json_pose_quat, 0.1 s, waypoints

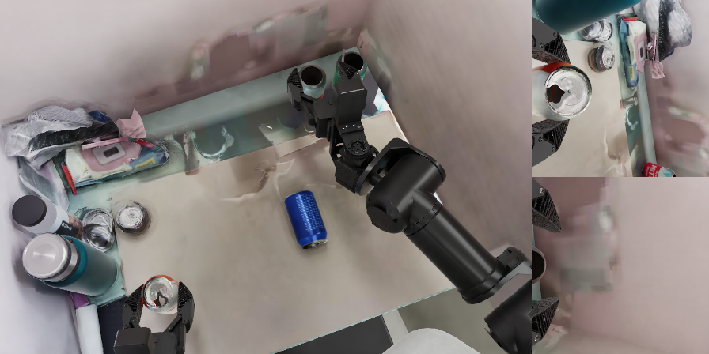R 650 -204 187, 94 -13 -31, -14 -99 -1, 79. L 347 206 121, 81 -22 -55, -26 -97 0, 61. Camera 206 55 1023, 29 -10 -95, -33 -95 0
{"right": {"position": [0.650, -0.204, 0.187], "rotation": [0.040, 0.806, -0.059, 0.587], "gripper": 0.079}, "left": {"position": [0.347, 0.206, 0.121], "rotation": [0.062, 0.872, -0.114, 0.471], "gripper": 0.061}}

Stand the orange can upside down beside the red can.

{"right": {"position": [0.650, -0.204, 0.188], "rotation": [0.042, 0.808, -0.056, 0.584]}, "left": {"position": [0.348, 0.206, 0.140], "rotation": [0.062, 0.872, -0.115, 0.471], "gripper": 0.044}}
